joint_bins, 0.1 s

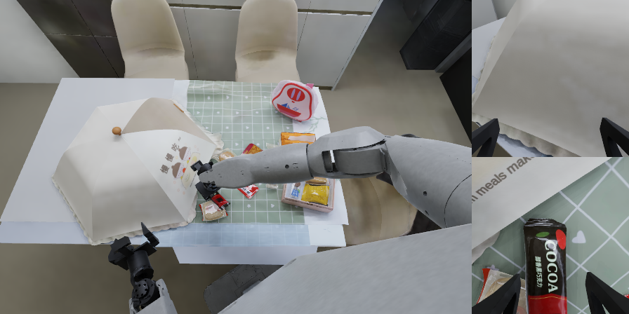R joints -35 -26 81 73 -103 -33 -49, 482 -50 53, 13 2 -99, 14 -99 0, 57. L joints -27 5 1 -97 6 0 -1, 449 260 170, 94 2 -34, 2 -100 0, 89. Torso joints -42. Base. Head -32 64. Camera 181 20 964, 37 -23 -90, -53 -85 0

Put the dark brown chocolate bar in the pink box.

128 130 129 125 129 128 130 164 128 128 128 128 128 128 128 252 128 128 128 128 128 128
